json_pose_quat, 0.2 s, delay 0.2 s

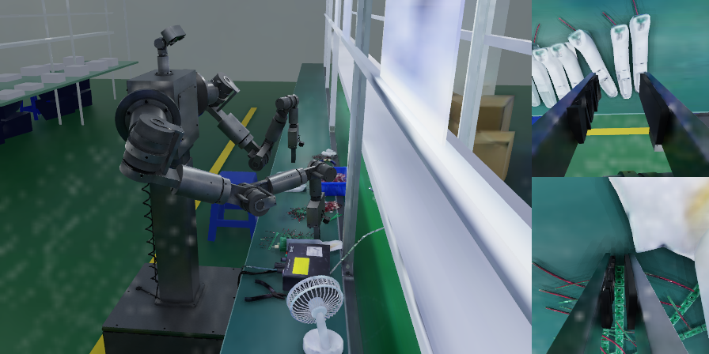R 544 -74 14, 7 -1 -100, -17 -98 0, 7. L 419 495 160, 2 0 -100, -2 -100 0, 31. Camera 513 -1777 891, -10 93 -34, 99 10 0
{"right": {"position": [0.544, -0.074, 0.014], "rotation": [0.003, 0.996, -0.087, 0.033], "gripper": 0.007}, "left": {"position": [0.419, 0.495, 0.160], "rotation": [0.002, 1.000, -0.011, 0.012], "gripper": 0.031}}

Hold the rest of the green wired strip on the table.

{"right": {"position": [0.544, -0.074, 0.031], "rotation": [-0.021, 0.992, -0.120, 0.017], "gripper": 0.002}, "left": {"position": [0.419, 0.496, 0.160], "rotation": [0.002, 1.000, -0.010, 0.012], "gripper": 0.030}}
